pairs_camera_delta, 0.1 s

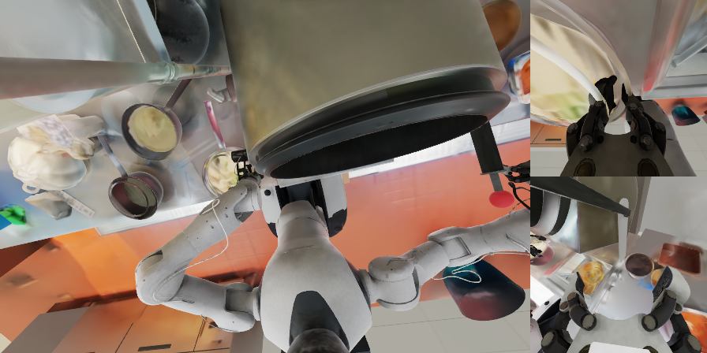R 574 -85 526, -67 -75 1, 70 -63 -34, 121. L -46 -26 948, 7 -40 91, 98 -15 -14, 8. Camera 956, -7 42 -90

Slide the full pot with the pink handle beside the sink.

L: position x=+3 y=-5 z=-3 rotation rx=-0.1 ry=+0.7 rz=-1.4 grip=-8
